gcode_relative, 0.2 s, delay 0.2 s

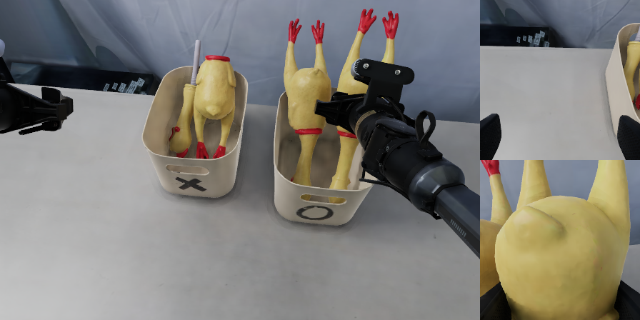R 578 -166 187, 87 0 -49, -5 -99 -9, 70. L 432 331 271, 77 0 -64, 0 -100 0, 88. Camera 71 -16 651, 61 8 -79, 12 -99 0

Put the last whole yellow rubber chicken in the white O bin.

T1 G91 G1 X0.4 Y-0.1 Z-0.2 A0.0 B0.0 C0.0 S29.7
T2 G91 G1 X0.0 Y0.0 Z0.0 A0.0 B0.0 C0.0 S89.4
